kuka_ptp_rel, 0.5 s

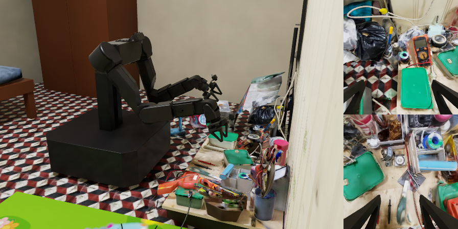R joints -41 -3 13 -60 -4 -21 74, 734 -143 231, 45 -5 -89, -14 -99 -1, 59. L joints 12 -11 2 107 2 -1 -62, 608 276 311, 84 11 -53, 3 -99 -16, 99. Torso joints 315. Base. Camera 1014 -1578 878, -34 88 -34, 93 36 0

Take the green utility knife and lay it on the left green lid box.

R: PTP_REL {A1 8.39, A2 0.74, A3 3.35, A4 -7.10, A5 -0.23, A6 -5.18, A7 -3.64}
R: GRIP(59.0)
